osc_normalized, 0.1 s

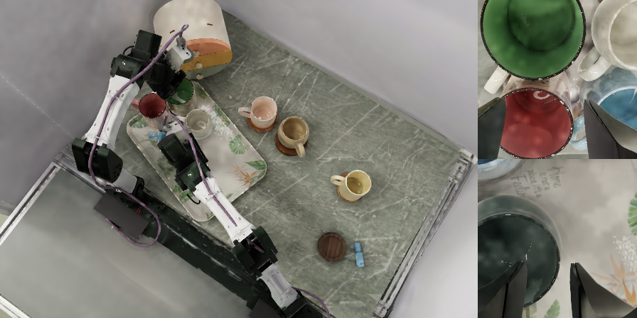R 209 194 148, 47 42 -77, 83 -50 23, 27. L 332 366 227, 48 -16 -86, -32 -95 0, 49. Camera -21 -125 1439, 22 15 -96, 56 -83 0

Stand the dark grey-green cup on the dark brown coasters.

[0.000, 0.000, 0.000, 0.000, 0.000, 0.000, 0.42, 0.001, 0.002, -0.002, -0.001, 0.005, 0.000, -0.07]
